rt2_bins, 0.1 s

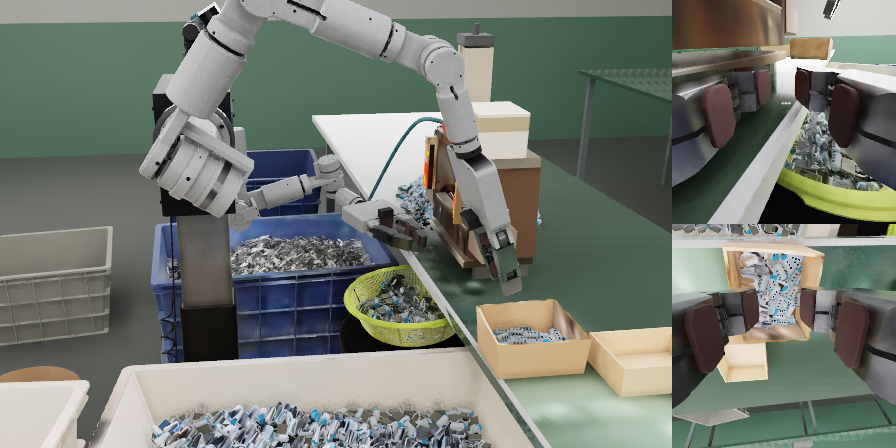R 592 -518 173, 34 8 -94, -1 100 8, 53. L 564 58 29, 38 -92 -6, -93 -37 -3, 37. Camera 84 -1769 769, 13 93 -34, 99 -14 0

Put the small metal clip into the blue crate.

0 128 128 128 128 128 128 123 128 126 128 128 128 128 163
